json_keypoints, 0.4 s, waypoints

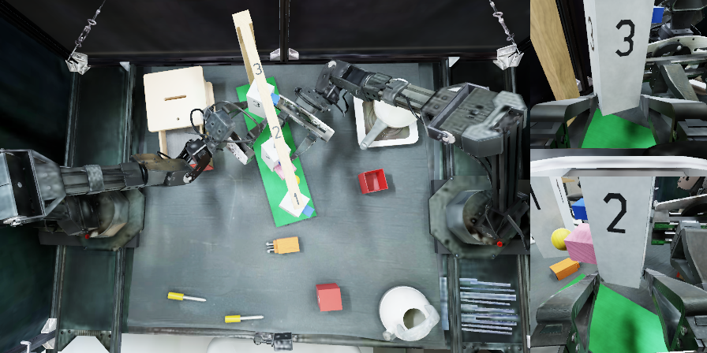R 141 6 133, -81 57 -10, 57 82 0, 47. L 236 63 138, 67 -69 -25, -72 -69 -1, 47. Camera 3 2 851, 11 5 -99, 1 -100 -5
{"right": {"points": [238.9, -62.1, 145.6, 121.9, -21.0, 133.2, 160.4, 33.9, 133.0]}, "left": {"points": [154.8, 146.3, 167.7, 211.5, 39.7, 137.1, 259.8, 86.2, 138.1]}}

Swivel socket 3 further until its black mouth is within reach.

{"right": {"points": [243.5, -63.2, 147.7, 131.6, -13.9, 135.9, 162.5, 28.2, 134.9]}, "left": {"points": [144.6, 133.8, 169.8, 219.2, 40.1, 141.2, 253.4, 83.5, 141.5]}}
